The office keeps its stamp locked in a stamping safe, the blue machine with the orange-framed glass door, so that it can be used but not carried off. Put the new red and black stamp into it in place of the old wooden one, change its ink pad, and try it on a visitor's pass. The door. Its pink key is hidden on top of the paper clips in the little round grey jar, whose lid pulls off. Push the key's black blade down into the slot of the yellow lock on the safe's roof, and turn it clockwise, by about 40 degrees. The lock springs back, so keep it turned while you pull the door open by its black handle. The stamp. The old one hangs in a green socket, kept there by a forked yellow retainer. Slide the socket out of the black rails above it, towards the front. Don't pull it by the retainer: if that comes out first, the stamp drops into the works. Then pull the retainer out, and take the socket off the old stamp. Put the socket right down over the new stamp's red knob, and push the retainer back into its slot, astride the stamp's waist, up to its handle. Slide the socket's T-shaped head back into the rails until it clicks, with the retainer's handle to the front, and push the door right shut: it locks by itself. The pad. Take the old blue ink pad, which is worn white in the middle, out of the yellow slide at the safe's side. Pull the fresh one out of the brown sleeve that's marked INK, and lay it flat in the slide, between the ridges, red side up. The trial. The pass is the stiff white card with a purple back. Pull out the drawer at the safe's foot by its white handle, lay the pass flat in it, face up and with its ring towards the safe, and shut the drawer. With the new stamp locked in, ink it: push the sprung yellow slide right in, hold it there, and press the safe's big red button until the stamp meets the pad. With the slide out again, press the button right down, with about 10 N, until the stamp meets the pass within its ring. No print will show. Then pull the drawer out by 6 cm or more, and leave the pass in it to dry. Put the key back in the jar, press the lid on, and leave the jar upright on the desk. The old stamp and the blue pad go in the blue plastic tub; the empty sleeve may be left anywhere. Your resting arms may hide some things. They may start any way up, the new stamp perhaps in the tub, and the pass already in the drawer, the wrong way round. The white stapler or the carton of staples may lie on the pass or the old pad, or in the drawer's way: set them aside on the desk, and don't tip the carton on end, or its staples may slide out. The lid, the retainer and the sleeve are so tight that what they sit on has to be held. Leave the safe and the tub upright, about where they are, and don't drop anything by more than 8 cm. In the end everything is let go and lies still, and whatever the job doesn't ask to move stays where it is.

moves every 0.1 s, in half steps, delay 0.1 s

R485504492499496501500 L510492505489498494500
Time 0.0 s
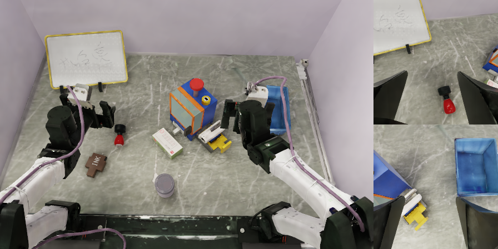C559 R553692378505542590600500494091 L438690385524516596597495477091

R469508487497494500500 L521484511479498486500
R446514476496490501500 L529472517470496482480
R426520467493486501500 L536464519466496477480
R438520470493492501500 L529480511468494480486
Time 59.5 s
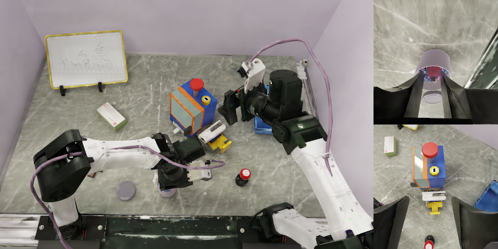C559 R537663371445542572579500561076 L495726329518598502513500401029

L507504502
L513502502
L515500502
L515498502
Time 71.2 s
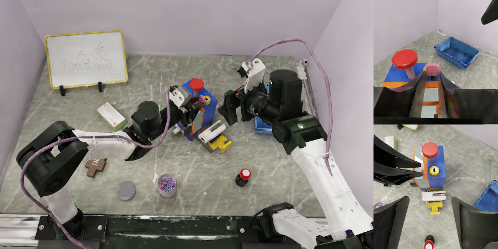C559 R537663371445542572579500561076 L519679382577491563563502423021

L491456511509496483490
L491462511508496485490
L491466511506496486490
L492470510505496487490
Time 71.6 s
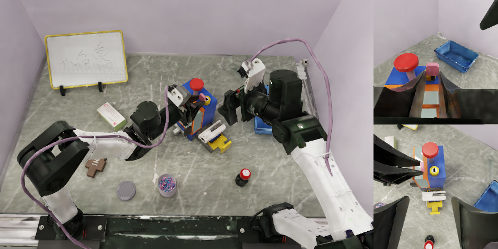C559 R537663371445542572579500561076 L519676383576486563564501423021

L494478505503498492490
L497488503
L500494503
L500498503
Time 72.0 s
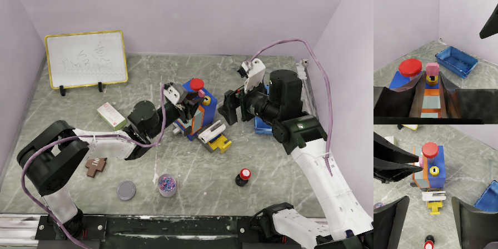C559 R537663371445542572579500561076 L518673383575482563564500423021

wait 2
L508504509
L516508518497500503490
L523510525494498503490
L526506528
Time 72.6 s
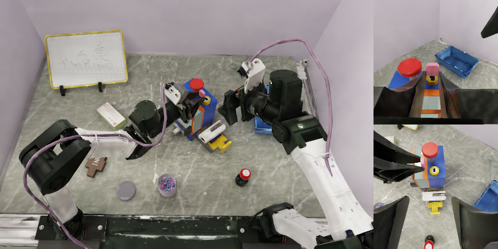C559 R537663371445542572579500561076 L519674384575483563564500423021

L520506522494500503490
L515512519494500503490
L512518516493498504490
L511518515494498505490
